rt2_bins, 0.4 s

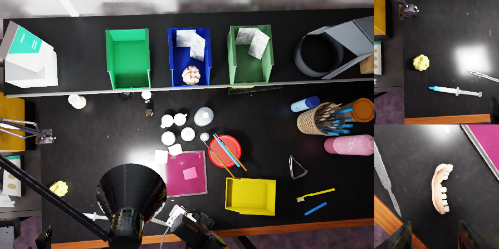R 200 -61 63, 8 13 -99, 80 -60 -2, 42. L 269 351 310, 48 -1 -88, 1 -100 1, 98. Camera 450 -3 1018, 8 -6 -99, -6 -100 6

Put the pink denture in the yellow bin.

0 128 128 128 128 127 128 145 128 128 128 128 128 128 0
